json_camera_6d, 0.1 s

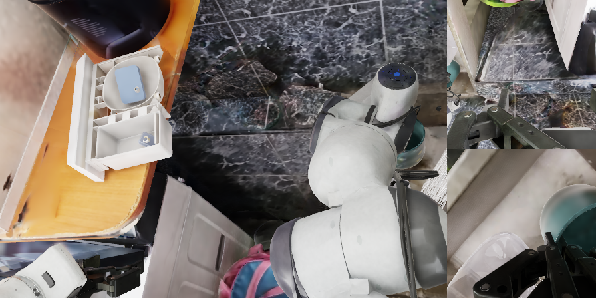R 419 -8 1104, 27 39 88, 79 -61 3, 5. L -180 199 742, 40 -4 91, -92 -1 40, 88. Camera 1218, -37 -42 -83
{"right": {"position": [0.419, -0.008, 1.104], "rotation": [-0.547, -0.694, 0.468, 0.794, -0.608, 0.026], "gripper": 0.005}, "left": {"position": [-0.180, 0.199, 0.742], "rotation": [0.006, 0.999, 0.042, -0.915, -0.011, 0.403], "gripper": 0.088}}

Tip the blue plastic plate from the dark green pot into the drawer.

{"right": {"position": [0.433, -0.011, 1.104], "rotation": [-0.569, -0.673, 0.472, 0.766, -0.643, 0.007], "gripper": 0.000}, "left": {"position": [-0.180, 0.199, 0.742], "rotation": [0.006, 0.999, 0.042, -0.915, -0.011, 0.403], "gripper": 0.088}}
